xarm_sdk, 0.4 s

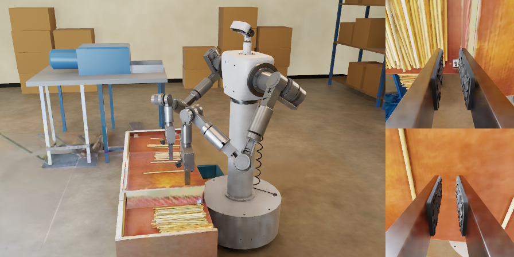R 454 47 113, 5 23 -97, -21 -95 -24, 13. L 471 361 134, -1 2 -100, -22 -98 -2, 15. Camera 953 1733 922, -33 -88 -34, -94 35 0
right.set_servo_cartesian([453.6, 46.9, 113.2, -166.3, 0.3, -12.7])
right.set_gripper_position(122)
left.set_servo_cartesian([470.5, 361.5, 134.2, -178.9, 0.6, -12.6])
left.set_gripper_position(132)

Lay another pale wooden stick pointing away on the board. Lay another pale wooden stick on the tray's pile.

right.set_servo_cartesian([414.2, -40.5, 106.6, -169.1, 1.0, -15.1])
right.set_gripper_position(115)
left.set_servo_cartesian([447.0, 238.4, 135.4, -178.1, 0.4, -15.1])
left.set_gripper_position(117)
